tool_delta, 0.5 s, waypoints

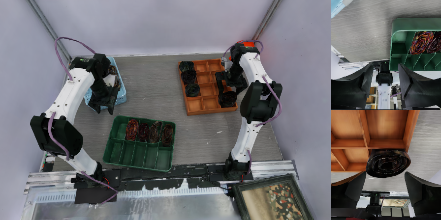R 337 777 505, 0 100 2, 99 0 12, 87. L -261 699 357, 0 100 -2, 99 0 -14, 52. Camera 873, 1 89 46, 100 -1 0

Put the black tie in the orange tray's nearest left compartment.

R490501500500496501501 L500500500500500500501
